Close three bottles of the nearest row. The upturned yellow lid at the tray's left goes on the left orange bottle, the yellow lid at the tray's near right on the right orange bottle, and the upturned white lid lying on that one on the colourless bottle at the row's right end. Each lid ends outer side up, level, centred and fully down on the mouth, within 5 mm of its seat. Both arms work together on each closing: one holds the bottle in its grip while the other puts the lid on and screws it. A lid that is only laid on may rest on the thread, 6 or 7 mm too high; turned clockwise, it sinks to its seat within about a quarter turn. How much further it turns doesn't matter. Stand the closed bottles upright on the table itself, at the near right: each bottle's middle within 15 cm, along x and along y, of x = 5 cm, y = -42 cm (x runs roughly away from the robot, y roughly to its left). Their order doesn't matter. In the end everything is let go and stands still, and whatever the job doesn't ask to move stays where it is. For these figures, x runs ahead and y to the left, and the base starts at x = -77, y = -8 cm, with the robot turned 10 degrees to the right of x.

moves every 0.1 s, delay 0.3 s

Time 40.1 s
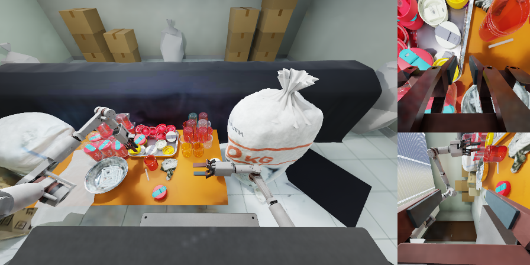C547 R483656332400501502501600500077e587656247 L389685386518598503515500401025e349617301 E500547

L496501502
L499500502
L499501502
hold
hold
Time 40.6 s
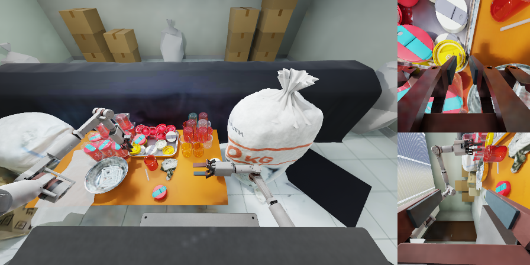C547 R483656332400501502501600500077e587656247 L379689389514599502515500401025e349614302 E500547

hold
hold
hold
hold
L501509499
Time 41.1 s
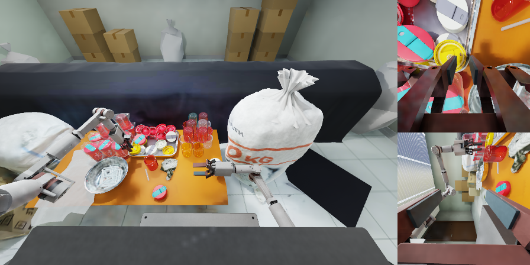C547 R483656332400501502501600500077e587656247 L379689389513599502515500401025e349614302 E500547

L503518497
L503518497
L502516498
L500514500
L500514500
L500508499
L500502499
